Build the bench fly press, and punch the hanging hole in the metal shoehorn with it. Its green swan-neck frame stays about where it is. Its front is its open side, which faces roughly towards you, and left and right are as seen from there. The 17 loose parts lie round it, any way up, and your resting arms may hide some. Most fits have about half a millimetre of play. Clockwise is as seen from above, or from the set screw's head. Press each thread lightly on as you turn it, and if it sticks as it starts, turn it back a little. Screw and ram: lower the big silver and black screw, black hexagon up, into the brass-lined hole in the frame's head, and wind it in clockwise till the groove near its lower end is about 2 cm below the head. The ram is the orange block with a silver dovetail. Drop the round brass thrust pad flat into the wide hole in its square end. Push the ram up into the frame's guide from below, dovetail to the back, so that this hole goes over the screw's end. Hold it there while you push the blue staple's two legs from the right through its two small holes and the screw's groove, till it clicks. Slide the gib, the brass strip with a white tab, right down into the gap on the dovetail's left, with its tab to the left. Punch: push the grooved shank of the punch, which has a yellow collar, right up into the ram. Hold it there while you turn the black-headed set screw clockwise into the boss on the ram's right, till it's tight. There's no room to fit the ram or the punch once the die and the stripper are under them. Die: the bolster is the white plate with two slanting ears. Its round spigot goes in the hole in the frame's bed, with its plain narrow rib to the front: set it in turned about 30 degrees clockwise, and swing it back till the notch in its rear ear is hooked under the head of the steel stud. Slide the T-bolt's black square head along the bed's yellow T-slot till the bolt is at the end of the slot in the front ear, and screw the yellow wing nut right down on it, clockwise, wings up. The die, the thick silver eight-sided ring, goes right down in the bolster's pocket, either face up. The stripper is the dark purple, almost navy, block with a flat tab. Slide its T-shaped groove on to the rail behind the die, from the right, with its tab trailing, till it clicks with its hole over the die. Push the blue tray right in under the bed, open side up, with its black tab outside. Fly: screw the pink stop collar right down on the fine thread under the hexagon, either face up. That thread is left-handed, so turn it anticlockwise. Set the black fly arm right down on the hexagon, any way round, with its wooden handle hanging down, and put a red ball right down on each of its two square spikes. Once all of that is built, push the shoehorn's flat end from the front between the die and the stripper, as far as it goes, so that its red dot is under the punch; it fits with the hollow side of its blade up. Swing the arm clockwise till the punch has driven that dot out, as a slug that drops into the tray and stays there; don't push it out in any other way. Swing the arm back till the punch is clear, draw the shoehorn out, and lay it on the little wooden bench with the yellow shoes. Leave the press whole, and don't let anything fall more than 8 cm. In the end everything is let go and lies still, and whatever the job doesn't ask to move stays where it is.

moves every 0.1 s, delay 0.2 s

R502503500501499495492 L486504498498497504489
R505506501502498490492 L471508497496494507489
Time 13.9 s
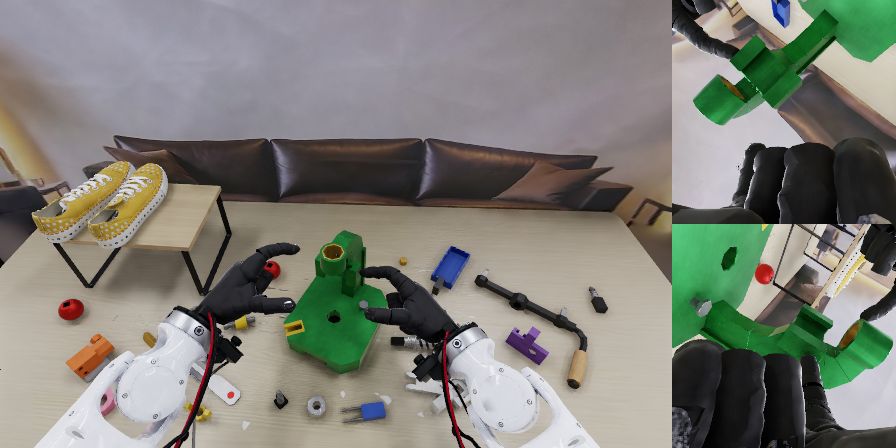C544 R510631340400500506494464407093e577610226 L478622343600508506494506600097e409609229

R506506501502498488500 L464510495496492509500
R503503500501498492500 L477506496498495506500
R502502500501498492492 L477506496498495506494
R504505501502498489492 L470508497496493508494
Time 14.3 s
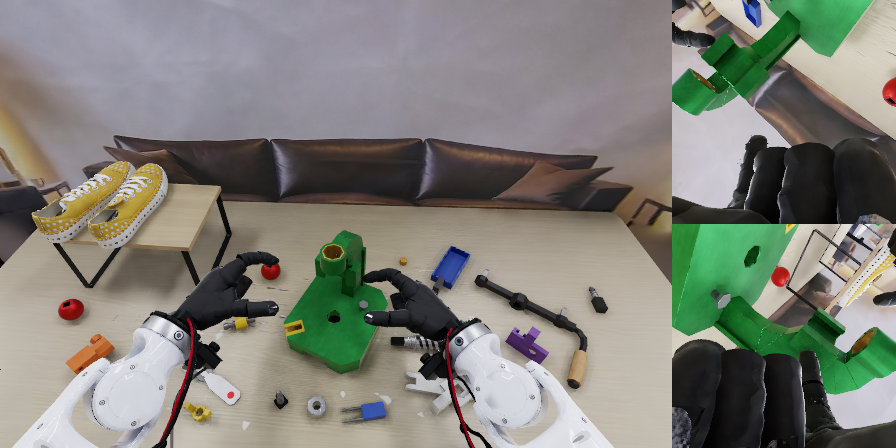C544 R512633340401513505491467406086e580609228 L468625342598517513485510598086e404607224

R505505501502497488500 L464509496496492509500
R503503500501498492500 L477505496498496505500
R503503500501498492493 L477506496497495505494
R503506500502498490492 L470508496496493508494
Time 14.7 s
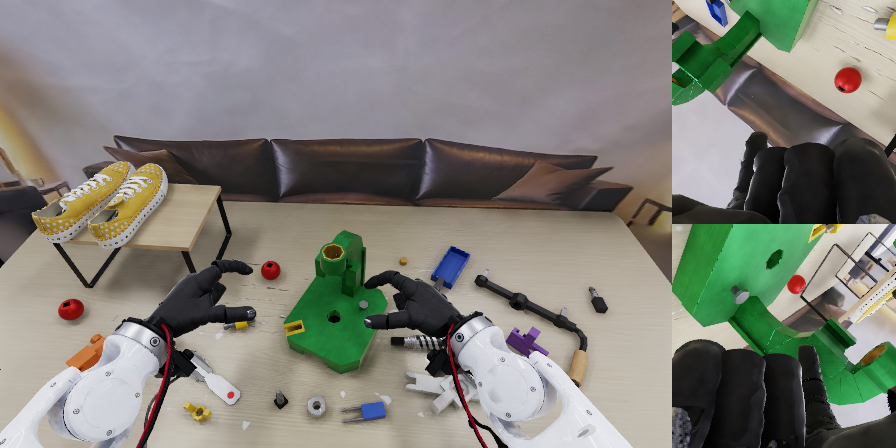C544 R514636340404527502489470405078e583607229 L457628341594528520476512596081e400603220

R505505501502498488500 L465509495496493509500
R502503500501498492500 L477506496497496506500
R502502500502498492493 L477506496497495506494
R504506500502497489493 L470508496496493508494
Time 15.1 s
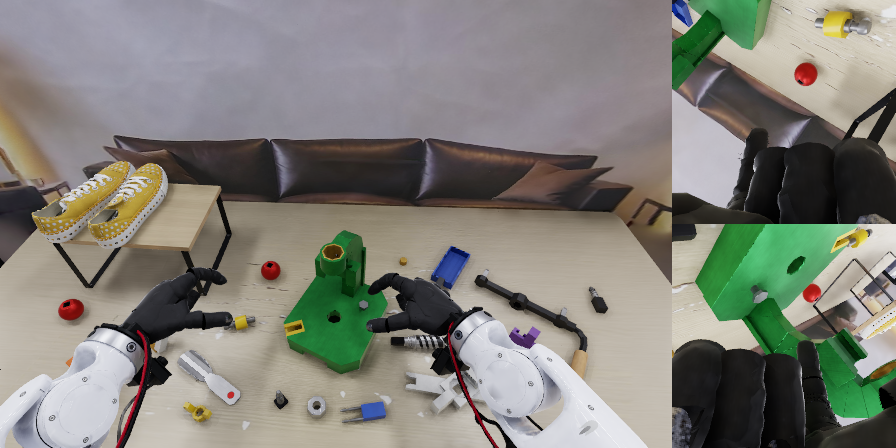C544 R516638341408540501487473404070e586606231 L446631340589538527466514593075e396600216

R505506500502497488500 L465510495496492509500
R503503501501498493500 L478506497498495506500
R502503500501498493492 L478506497497495506493
R504505500501498489492 L470507496496494507493
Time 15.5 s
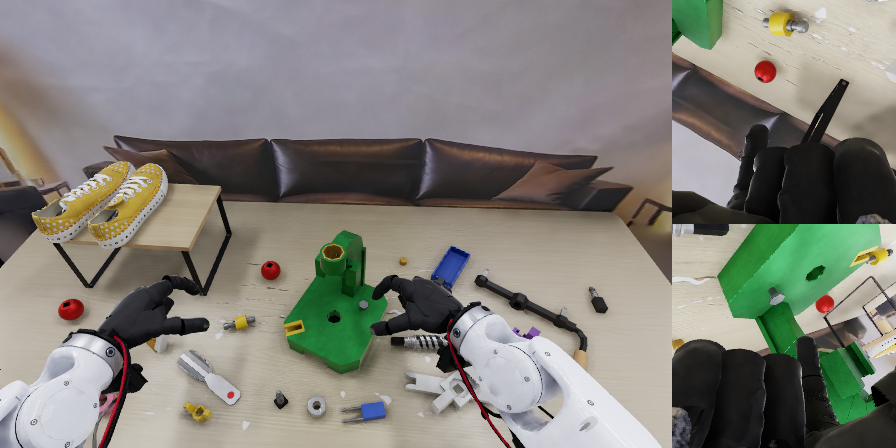C544 R518640341415553499487478403063e588604232 L435634338581548532456515589069e394597213

R505506500502498488500 L465508496496493509500
R502502500502498493500 L477506497497495506500
R502504500501498492493 L478506497497495505500
R504506501501498489493 L470508496497494507500
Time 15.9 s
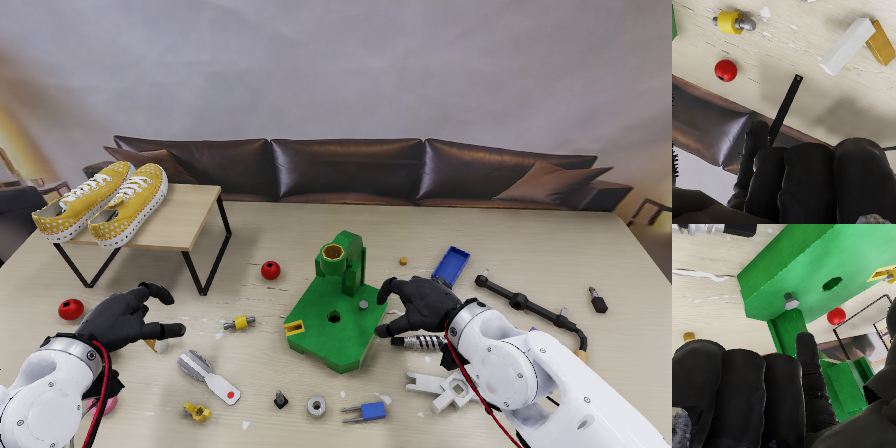C544 R520642341423564499486481403055e590603234 L423637337573557537447514584062e391594212

R504505501502497488500 L464509495496493509495
R502503500501498492500 L476507496497495506495
R502503500501498493500 L477507497497495506500
R504505500502498490500 L470509496496493508500
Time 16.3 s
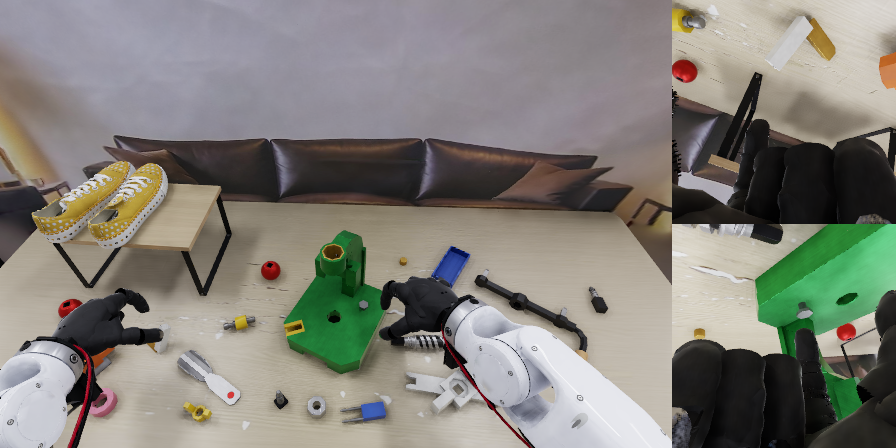C544 R521645342432574498486485402048e591602236 L413639336565565539440512579059e390593211

R505506500502498488500 L464510496495492509500
R502504500501498492500 L477507497497495506500
R502503500501498492492 L477506497497495506495
R505506501502498489492 L470509496496493508495
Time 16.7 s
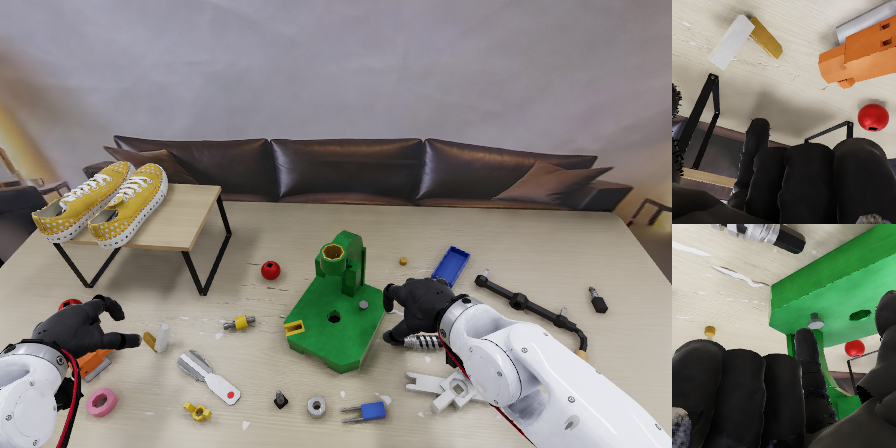C544 R523647342444583498487489401048e592601238 L401643335553574541431509572057e388591211

R504506500502497488500 L464510496496492509500
R502504500501498493500 L477506497497495505500
R501502500501499494500 L481506498497496504500
R504504500501499492500 L478506498498495506500
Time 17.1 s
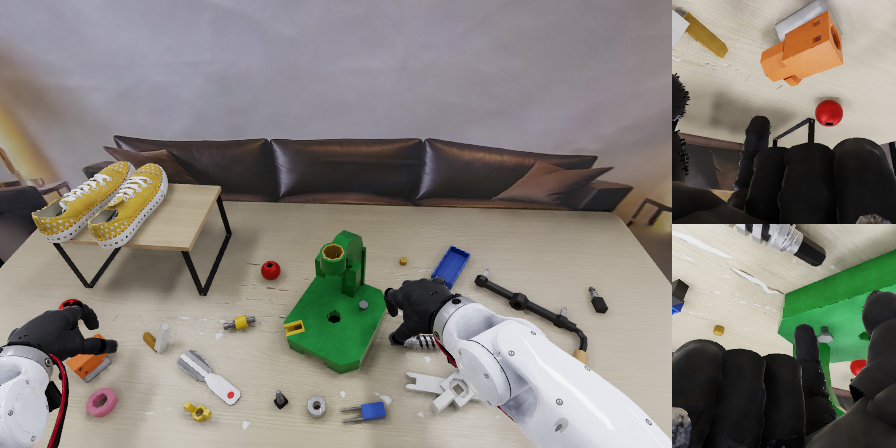C544 R525649342456590499488493401039e593600241 L390646333542581542424505565052e387590212

R502504500501498493500 L478506498498496506500
R502503500501498494500 L483505498497497504500
R502503500500499495500 L486504499498497503500
R502502500500499496500 L489503499499497503500
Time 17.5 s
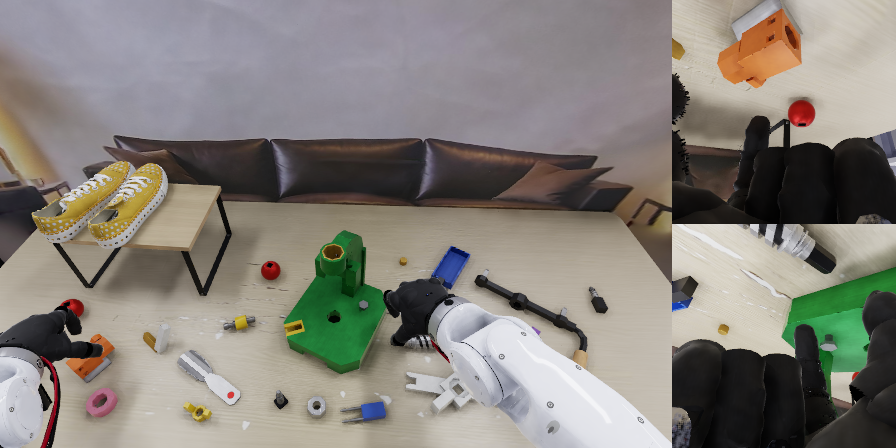C544 R526650342464593500489495401039e593600242 L383648332534584542421502561052e386589213

R501502500501499497500 L491503499499498502500
L495502500
R503503500500500495500 L498501500
R505505501501499491500
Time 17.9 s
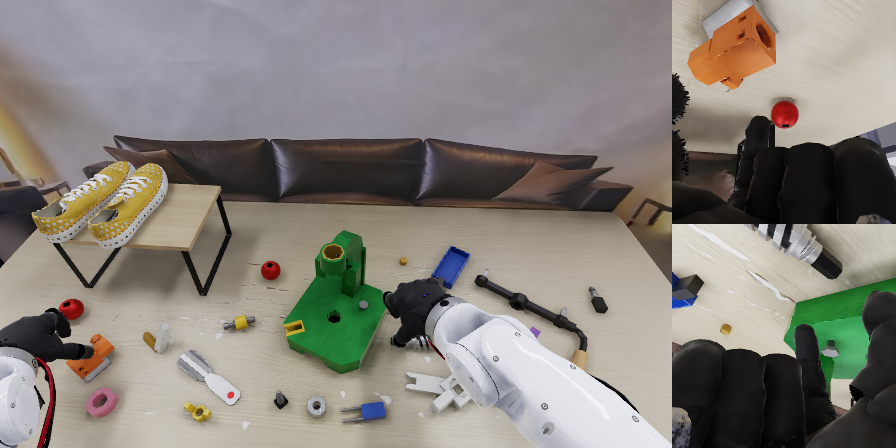C544 R527651342470595500490497401039e593600243 L378649332529586541418500558052e385589214

R503505501501498491500
R503506500501498491500
R502504500501499495500
R499502499
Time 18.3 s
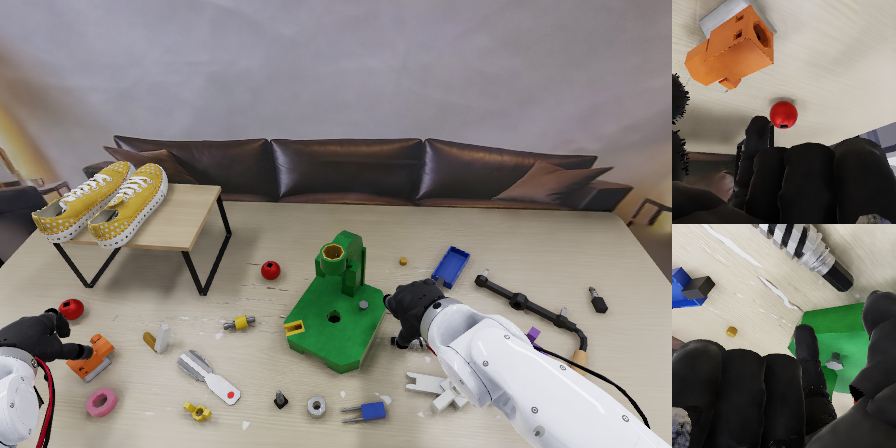C544 R529653343481598501492499400039e593599245 L377649332529586541418500558052e385589214

hold
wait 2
R498512500500499500494 L502511502
R497521501500498499494 L504519504
R498523499499497499500 L505521503
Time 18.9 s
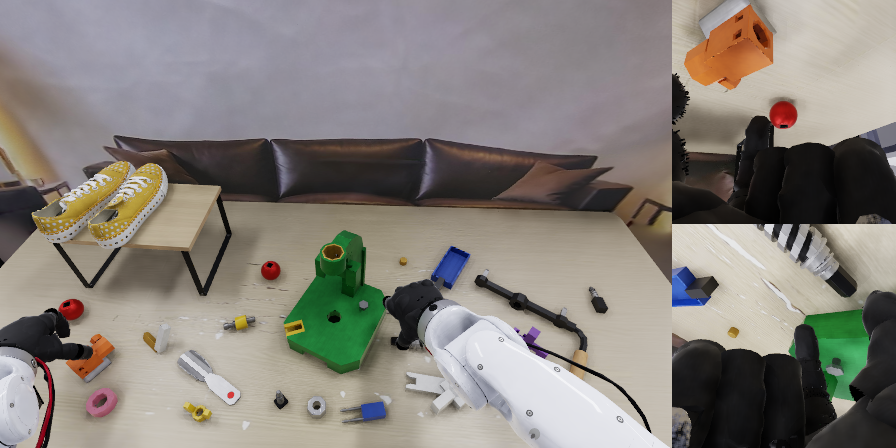C544 R529654343484599502493500400038e593599245 L377650332529586541418500558052e386590214

R499512500 L503511502
R500509501 L502508502500500501494
R498510501 L502509503500500501494
R499512499 L503511502
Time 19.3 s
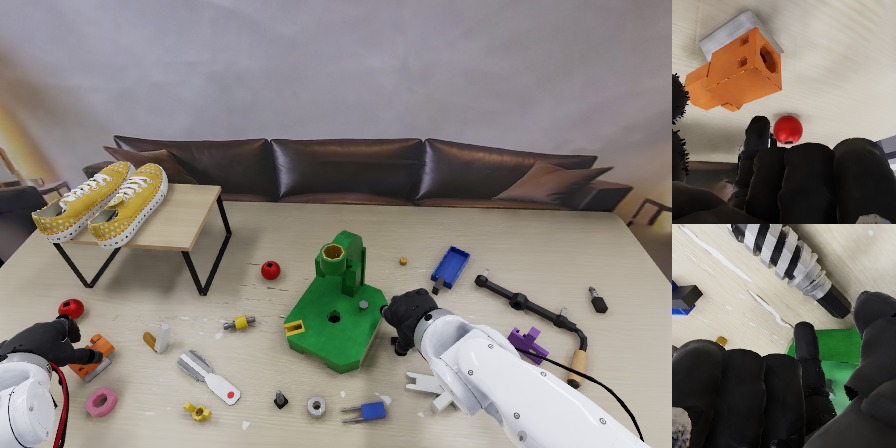C544 R528661343484599501495500400034e591601246 L378656333529587541418500558051e388592216

R499510499 L502508502
R499509499 L502507502
R499508499 L502507502
R500508499 L503507502
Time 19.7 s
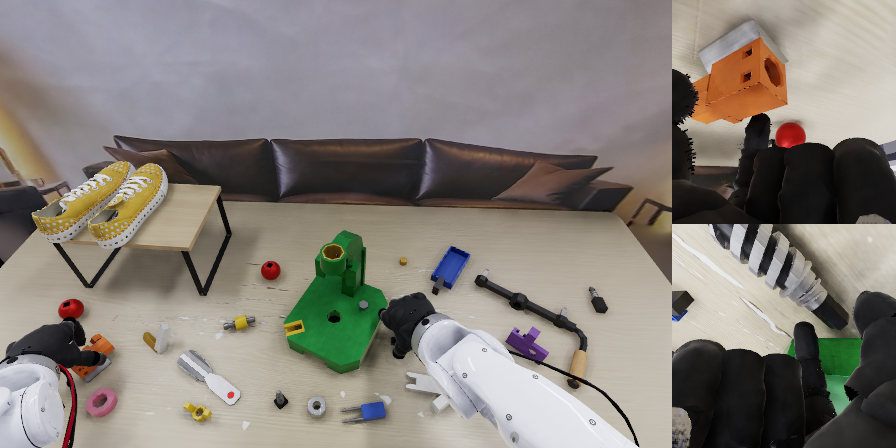C544 R528665343484599501495500400034e589602246 L379659334528587541418500558046e389594218

R500508499499499500500 L502507502
R500505499 L502504501
R500502500 L501502500
R499500501500500500468 L501501500500500500460
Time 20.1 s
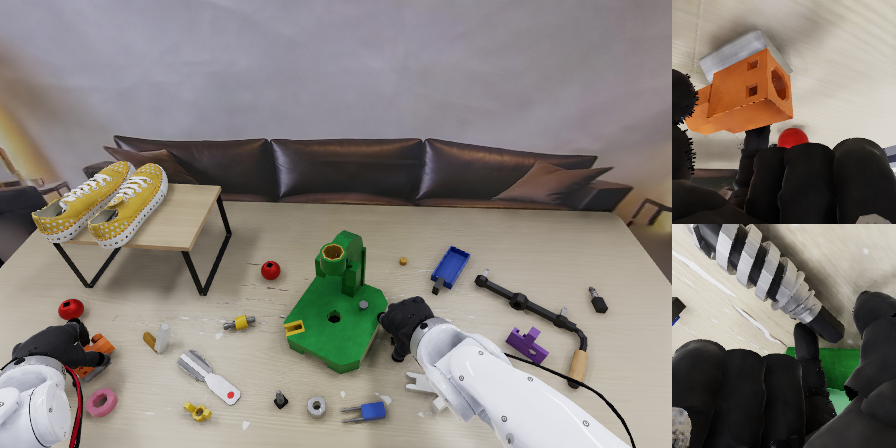C544 R528667343484599500496500400033e589602246 L379662335528587541418499558046e390595219

R499500500500500500468 L501500500500500500460
R499500500500500500490 L501501499500500500474
R500500500500500500490 L501501499500500500474
R500500500500500500490 L501501499500500500474
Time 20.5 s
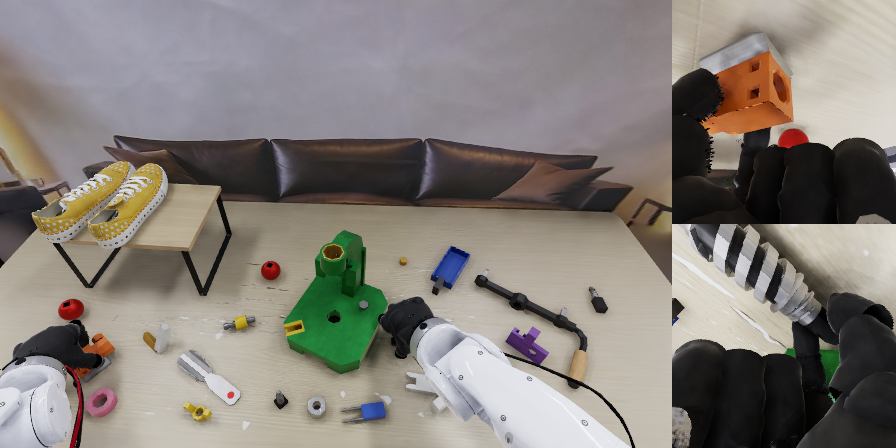C544 R528668343484599500496500400014e588602246 L379662335528587541418499558029e390596219

L501501499
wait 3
R500486500 L501486500
R500472500 L502471500
R497461503501499504490 L503468504503504504490
R495459505501499507490 L506476506505508508490
R496462505501499507490 L508485504504509508490
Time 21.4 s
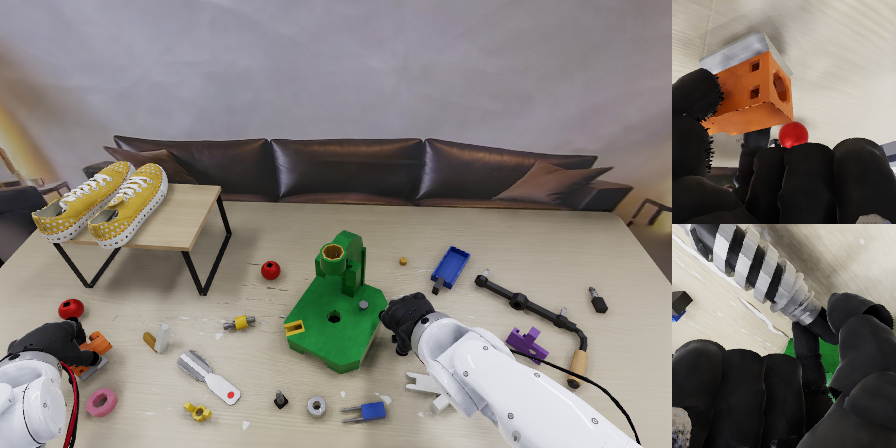C544 R527662342484599499496498400014e590601246 L381656334528587540419499558029e388593217

R495462505500499508490 L508489504504509508490
R494462504500499510490 L508492504504509509490
R493460506501499511490 L509494503504509509490
R497474504501499506490 L507496502503506505490
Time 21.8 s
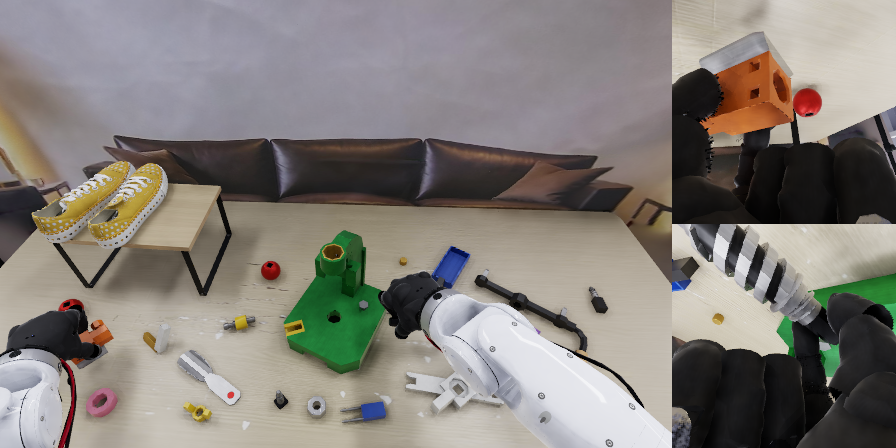C544 R525649343474597497498497400014e593599246 L383651336524588542426488566029e386590216

R497474503501499506490 L506496502502506505490
R494468503499499510490 L507494504503508508490
R493461505500499511490 L509493505504509509490
R497474505501499506490 L506496503503506505490
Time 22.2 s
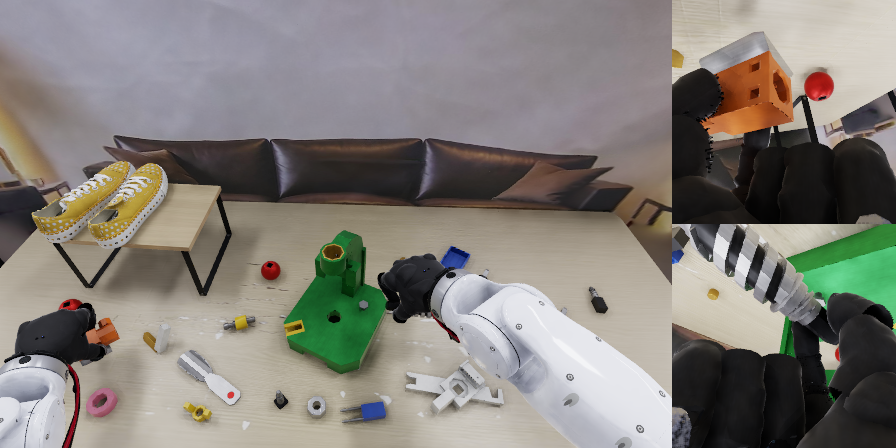C544 R523638344463593497500496400014e595597246 L386650336520588543434479573029e385589216

R496474504501499507490 L505496502503506505490
R493468503499499511490 L506495503504508508490
R493462505500499512490 L508495504504509509490
R492461506501498513490 L509495504504510509490
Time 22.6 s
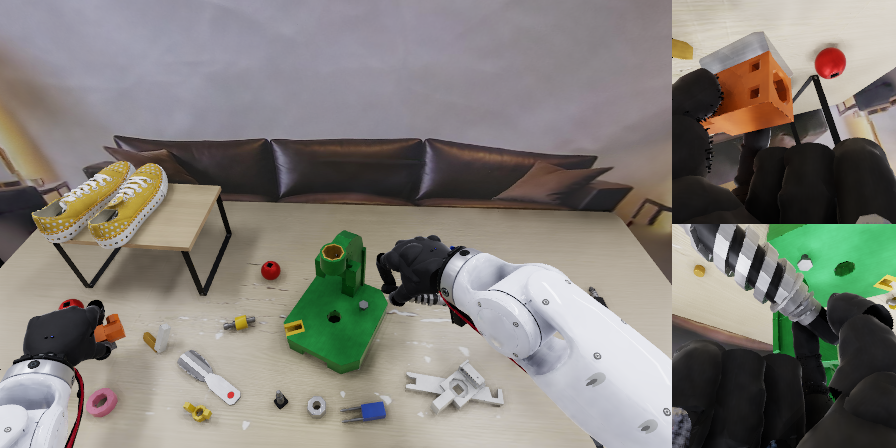C544 R520627345451587495502495400014e596597247 L389648337516588546445470578029e384588216

R490462505500498514490 L510494505504511510490
R492467505500499512490 L508494505504509509490
R492468505500499512490 L508494505504509509490
R490465505500498515490 L509494505505511510490
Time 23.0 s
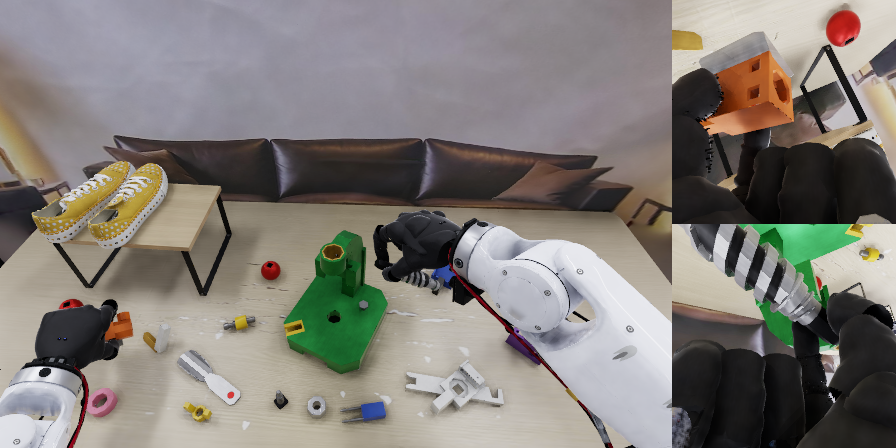C544 R515611346434575492505494400014e594597248 L394647338511587549463458583029e382586217

R493472505500499512490 L507495504504508508490
R493474506500499513490 L508496505504509509490
R489469506499498517490 L511493506506513512490
R488468507499498519490 L512493507506514513490
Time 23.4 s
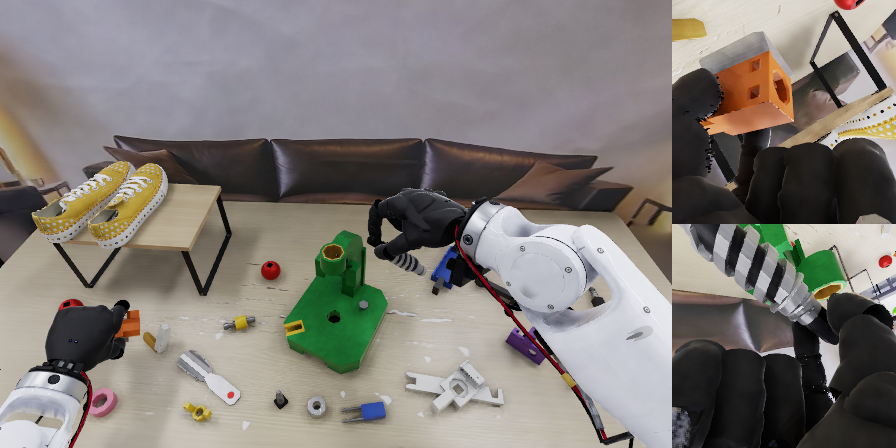C544 R512600347423563490508494401014e592598250 L398646339507585552477451584029e381585218

R488471506499499519490 L512495506506513513490
R488476506499499519490 L512495506506513513490
R488478506499498519490 L512495506506513513490
R488484506499498519490 L512494507506514513490
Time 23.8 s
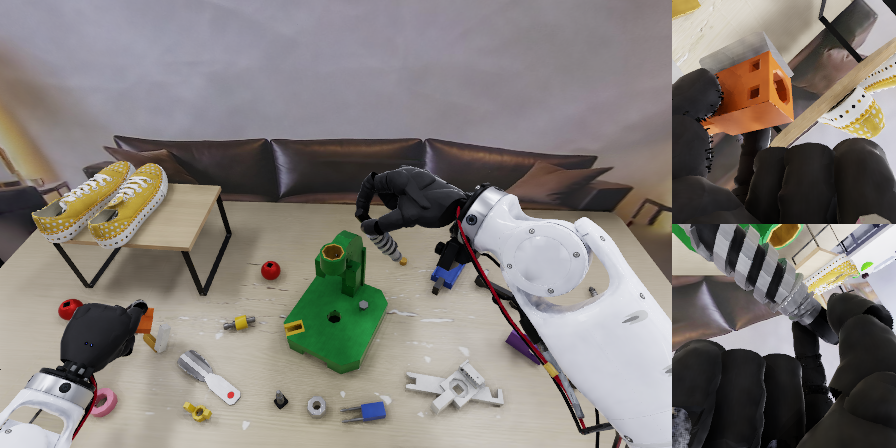C544 R506588349409538485514494401014e586602252 L404644341502581558506442581029e379584222

R488486506499498519490 L512495507506514513490
R488491505498498519490 L511495507507513513490
R488494505498498519490 L512495507507513512490
R487496505498498519490 L512496508506513512490
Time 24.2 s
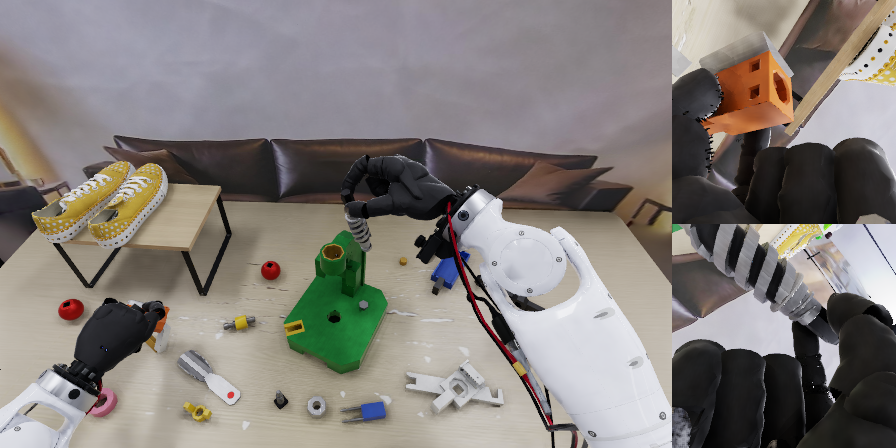C544 R500581351402511481518497402014e578606253 L410643342500576565534439572029e378583225

R486496505498498519490 L511496508506513513490
R491498503498499511490 L511495508506514513490
R497501501499500503490 L511496507506514513490
L511496508507513513490
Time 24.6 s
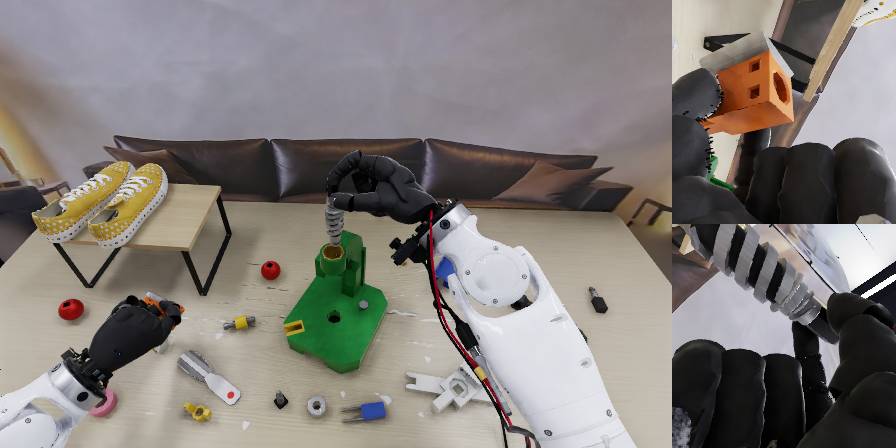C544 R495579353403486479521500402014e569609254 L416642344500571571558442558029e378584230

L511496508507513513490
L512496508507513512490
L512496508506513512490
L512497508506513512490
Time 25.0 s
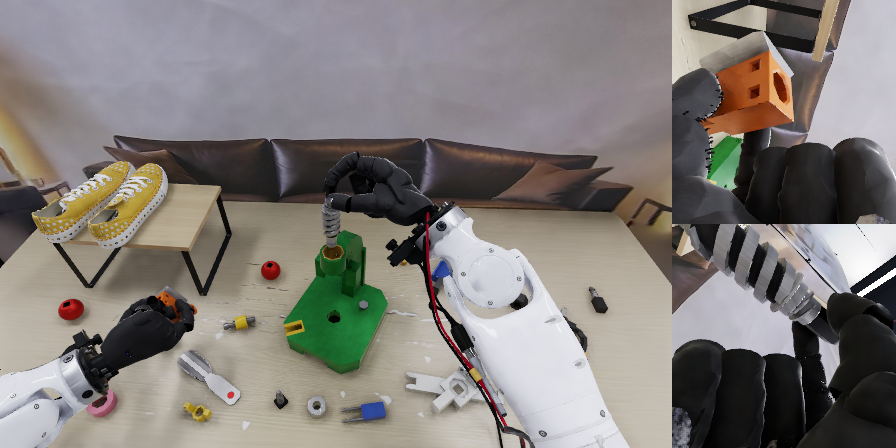C544 R495579353403485479521499402014e568610254 L421642346502565576576450541029e378584234

L512497508507513513490
L513498508507513513490
L513497508507513512490
L513497509506513512490
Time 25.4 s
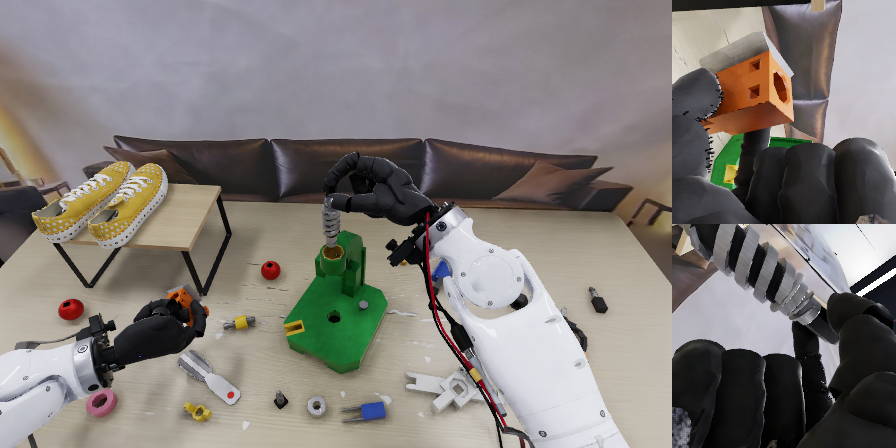C544 R495579353403485479521500402014e568610253 L427643347507559581592465518029e379584240

L513497509506513512490
L512497508506512511490
L510497507506510509490
L508497507505508507490
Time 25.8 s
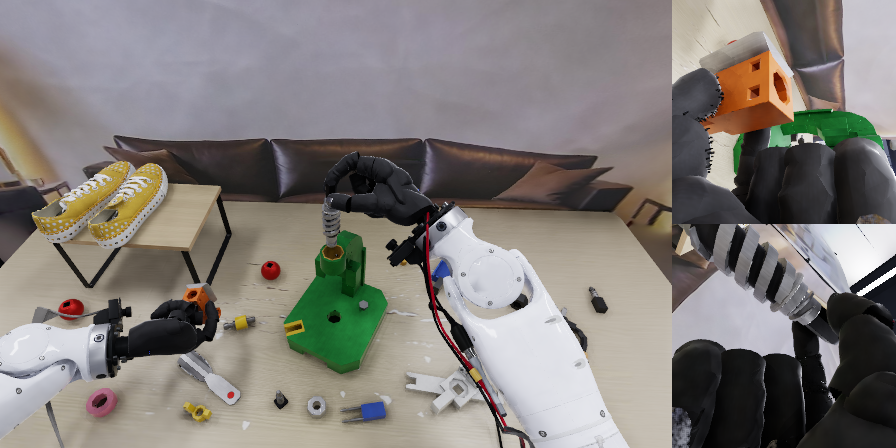C544 R495579353403485479521500402014e568610253 L433644349512554583598482497029e381585246

L504497505503504504490
L504497505502504503490
L506498504503506505490
L507497505504506506490
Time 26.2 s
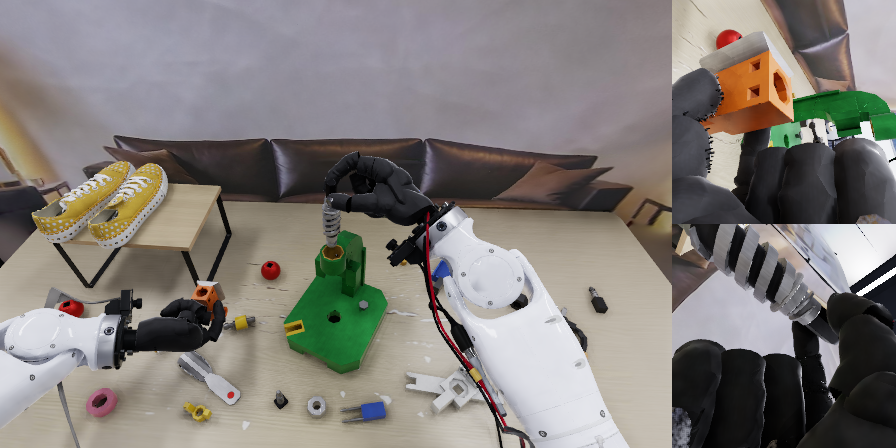C544 R495579353403485479521500402014e568610253 L436644350516551584599490487029e382585249

L506497505503506506490
L504497504502505504490
L501496504
L499497503
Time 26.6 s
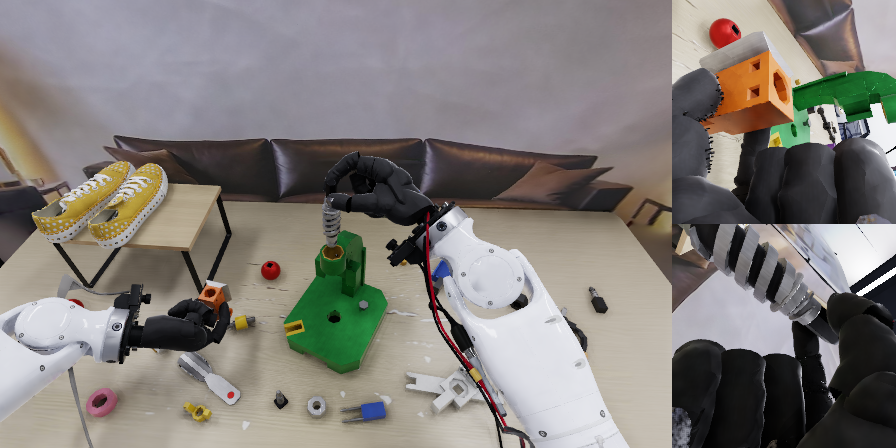C544 R495579353403485479521500402014e568610253 L439644351520550584597500478029e383585252

L499498502
L500498502
L500498502
L500497502
L499497502
L499497502
L499497502
L499497502
L499497502
L499498502
L499498501
hold
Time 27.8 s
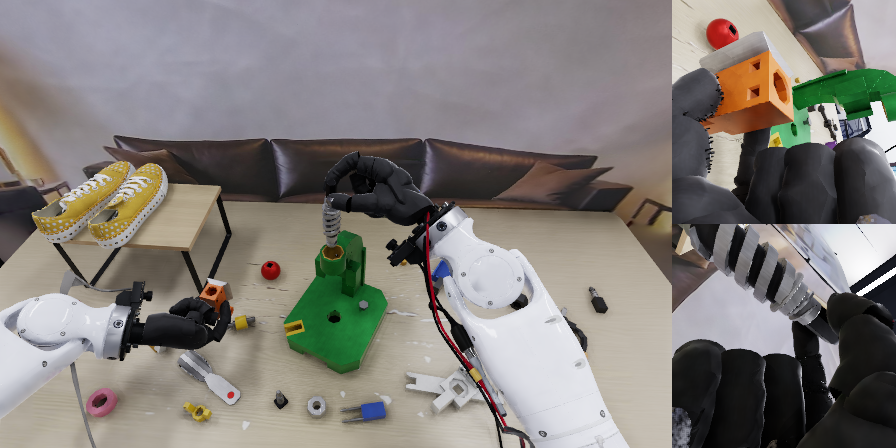C544 R495579353403485479521500402014e568610253 L439644351520550584597500477029e383585253

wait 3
R500502500499501499490
R501505501498503499490
R501506501498503499490
R501507500
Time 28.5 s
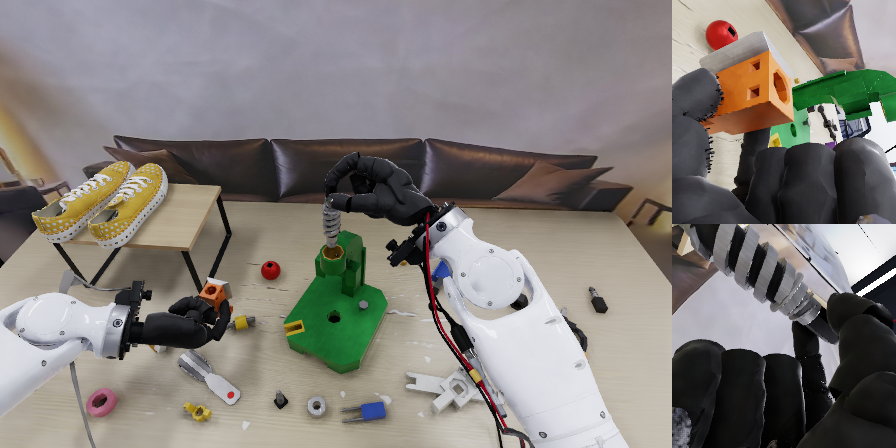C544 R495579353403485480520499402014e568610253 L439644352520549585597501477029e383585253

R500507500499501499490
R500508500
R500508500
R499509500
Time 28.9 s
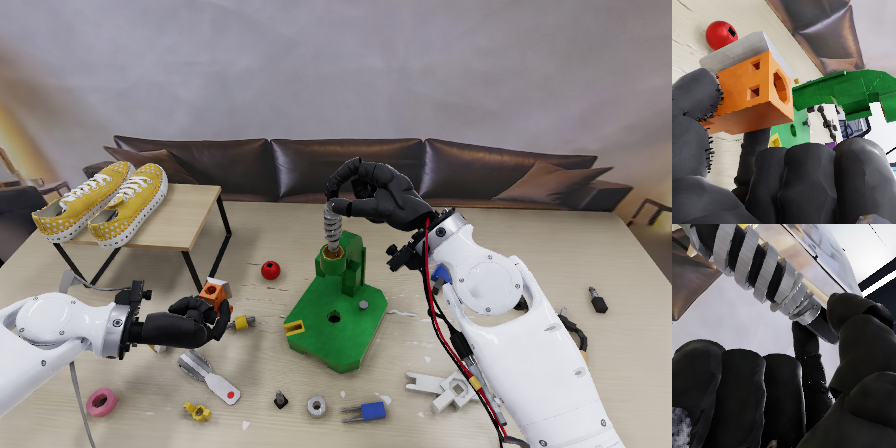C544 R495582354403485483518497402014e568610252 L439644352520549585597501477029e383585253

R499508500
R498509499
R498509499
R498509499
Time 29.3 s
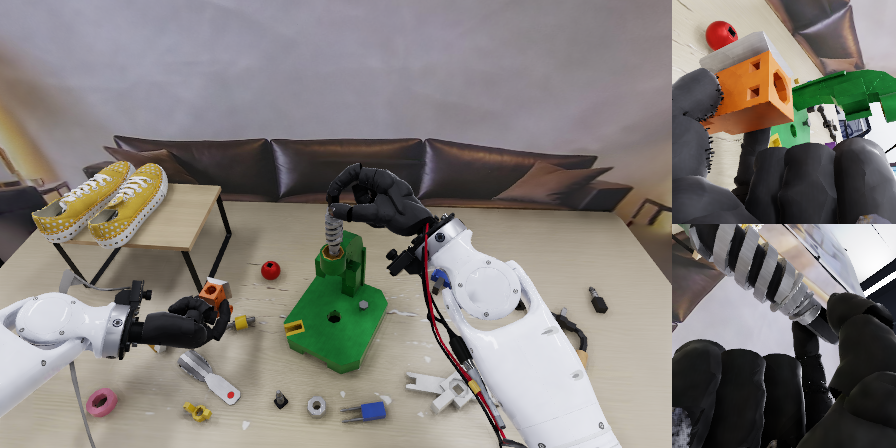C544 R496584354403485483517497402014e568611251 L439644352520549585597501477029e383585253

R499509500
R499509500
R499509500
R498508499
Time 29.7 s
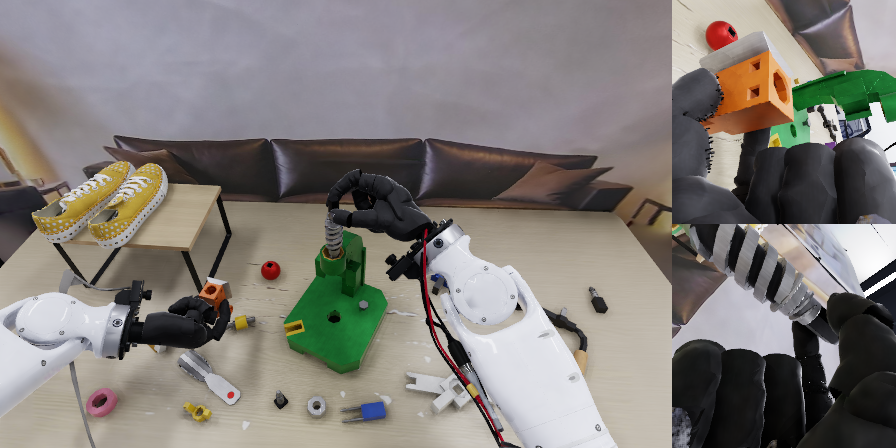C544 R496587354403485483517497402014e568611251 L439644352520549585597501477029e383585253

R498507499
R498506499
R499506500
R498506500
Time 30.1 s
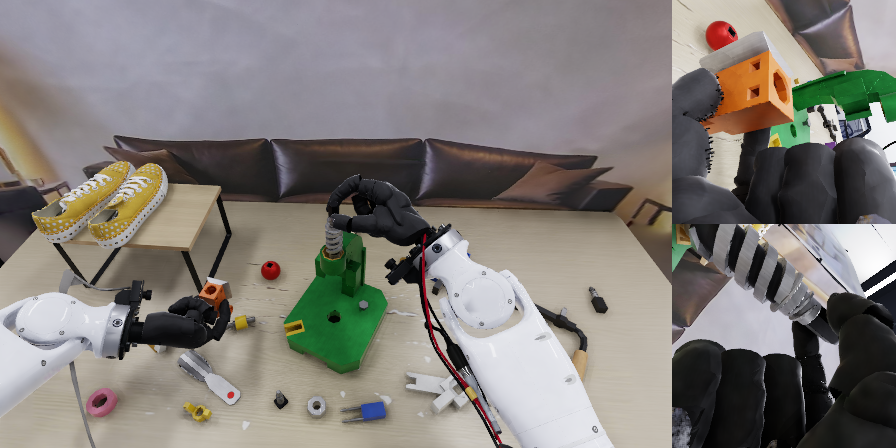C544 R496589354403485483517497402014e567611250 L439644352520549585597501477029e383585253

R498506499
R499508499
R499510500
R499511500
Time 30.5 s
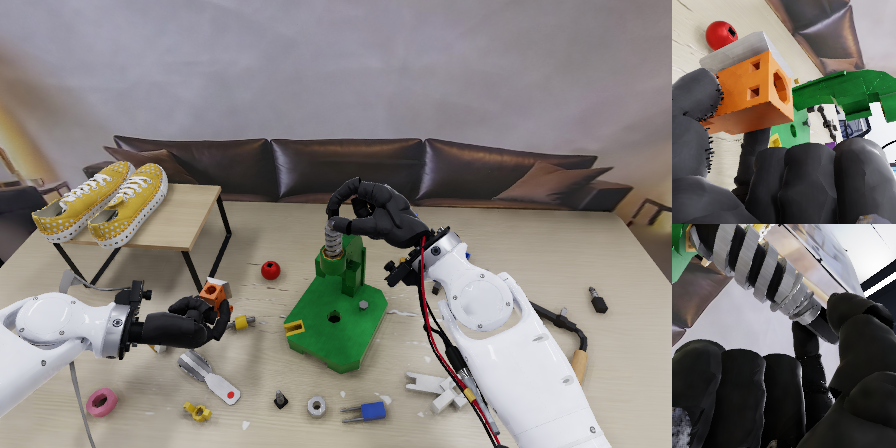C544 R496590354403485483517497402014e567611250 L439644352520549585597501477029e383585253

R499509500
R499509500
R499510500
R499508499
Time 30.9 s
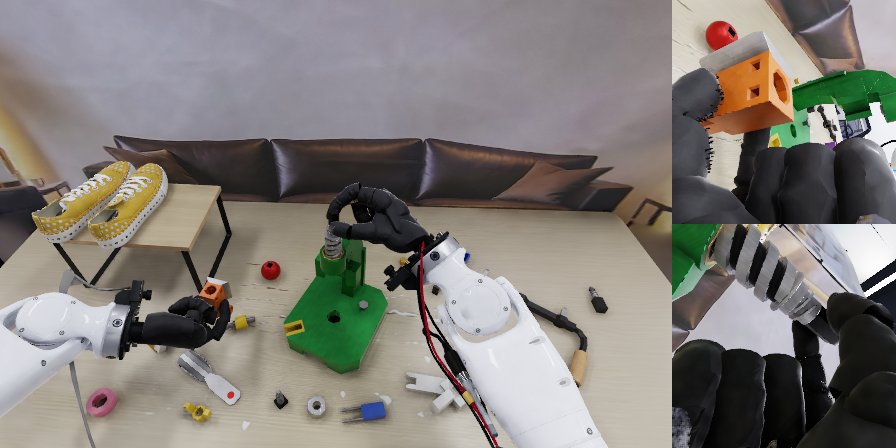C544 R496593354403485483517497402014e567611250 L439644352520549585597501477029e383585253

R499507499
R498507499
R498506500
R498506500
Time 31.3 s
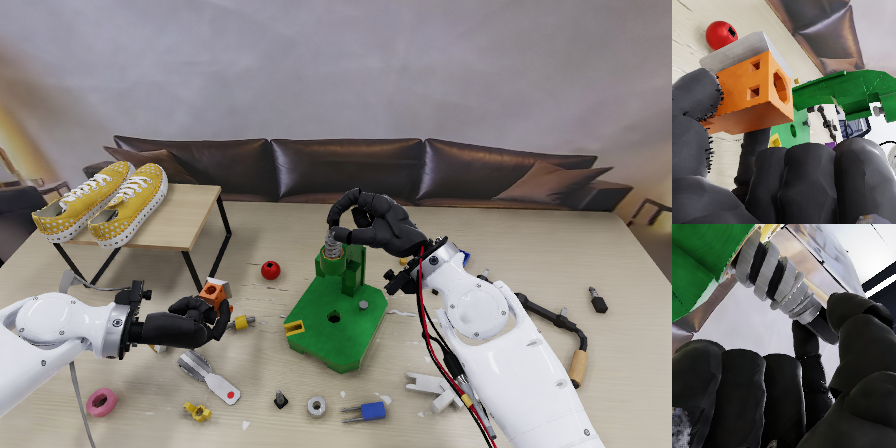C544 R496596354403485483517497402014e567611250 L439644352520549585597501477029e383585253

R499507500
R499508499
R500500500500500500490
hold
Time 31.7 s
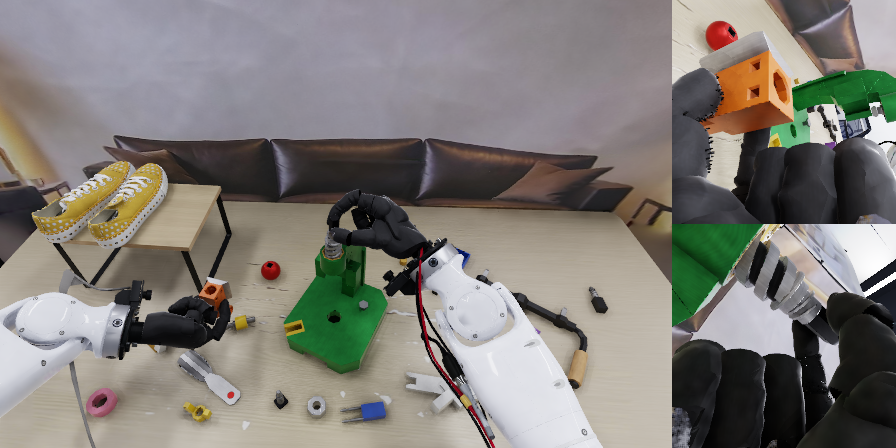C544 R496596354403485483517498402014e566611250 L439644352520549585597501477029e383585253

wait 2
R500501500500508500490
R500501500500515500490
R500502498500517501490
R500502498499518500490
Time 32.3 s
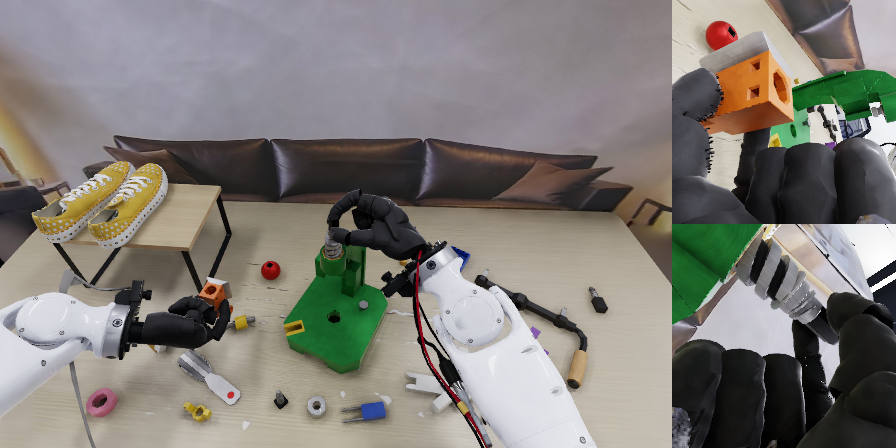C544 R496596354402485491510498400014e565612247 L439644352520549585597501477029e383585253

R500502498499518500490
R500502498500518501490
R500503498499518501490
R499503498499517500490
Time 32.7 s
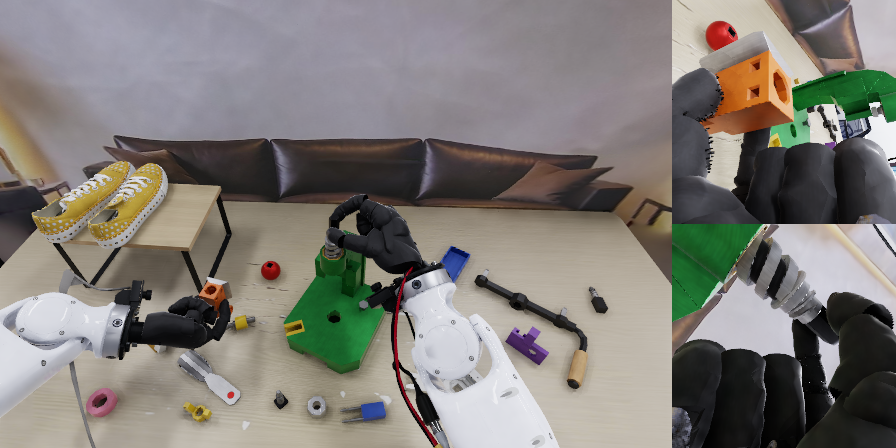C544 R496596354403485517483499401014e558615237 L439644352520549585597501477029e383585253

R499503498499517500490
R499503499499518501490
R499504499499518501490
R499504498499517500490
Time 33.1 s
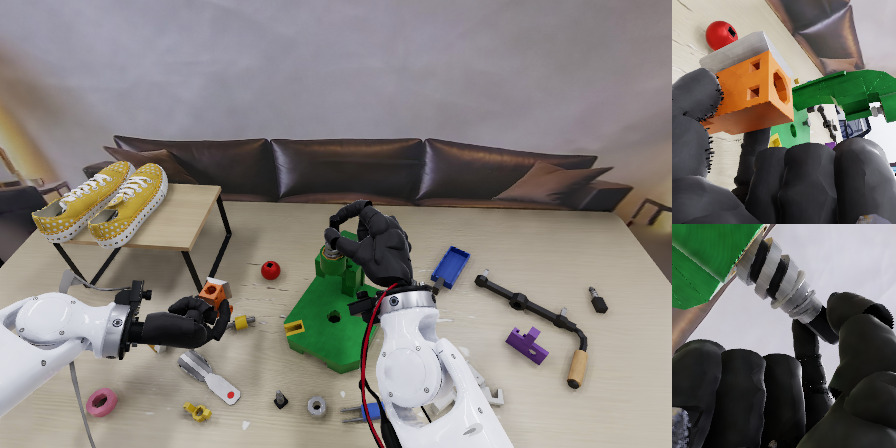C544 R496596354410485541458499409014e549616229 L439644352520549585597501477029e383585253

R499504499499517500490
R499505499499518500490
R499505499499518500490
R499505499499518500490
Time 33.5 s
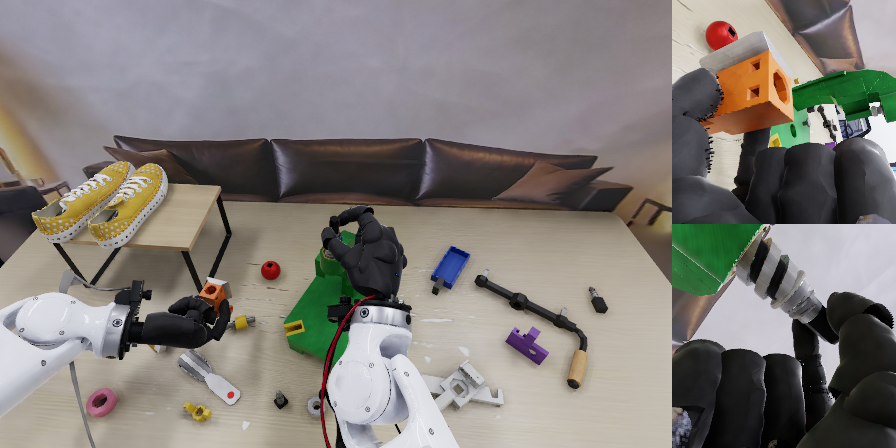C544 R496596354424484563436499423014e538615225 L439644352520549585597501477029e383585253

R499505500499518500490
R499506500499518500490e482495511
R499506500499510500490e495499509
R500500500500500500490
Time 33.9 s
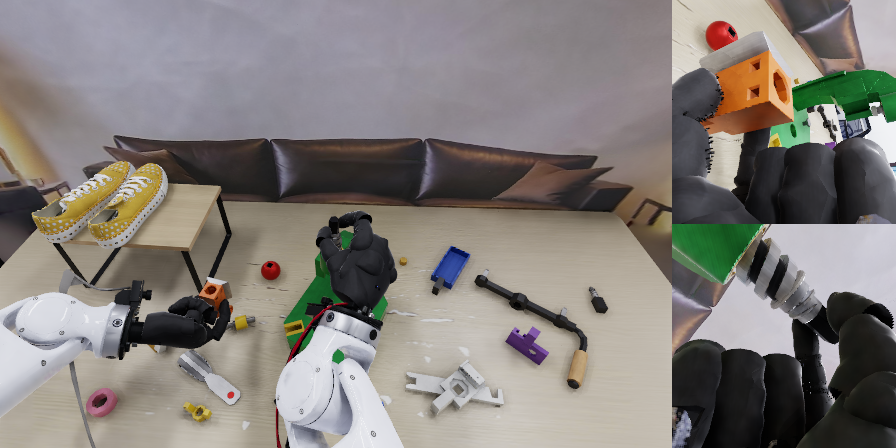C544 R496596354442484579420499441014e527612225 L439644352520549585597501477029e383585253

R500500500500500500491
R502496499500504500491
R501496500
R501491500
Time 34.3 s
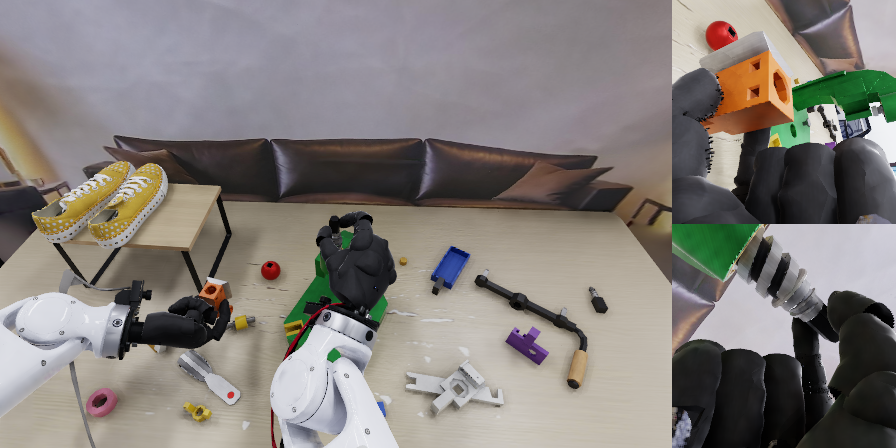C544 R496596354444483581418499443013e526612226 L439644352520549585597501477029e383585253

R501491499e501501502
R501491499
R500492499
R500492500
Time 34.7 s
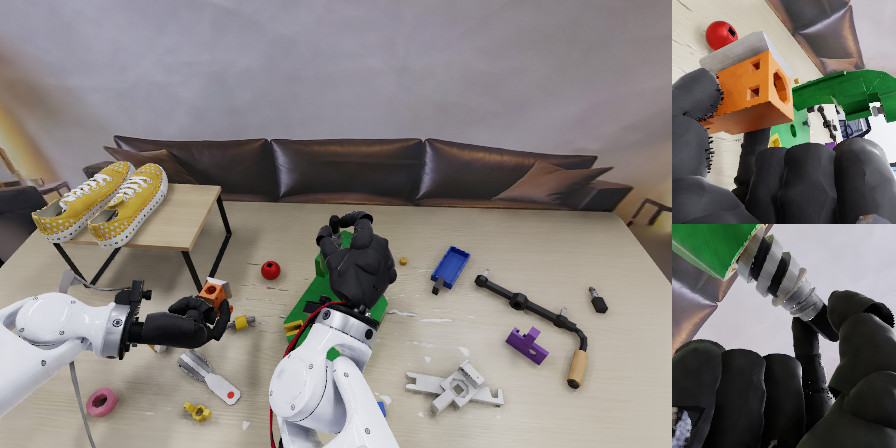C544 R497596354444485582417498444013e526612226 L439644352520549585597501477029e383585253

R501492500
R499493500
R498493501
R498494501
R498495500e512504509
R498498500e515505510
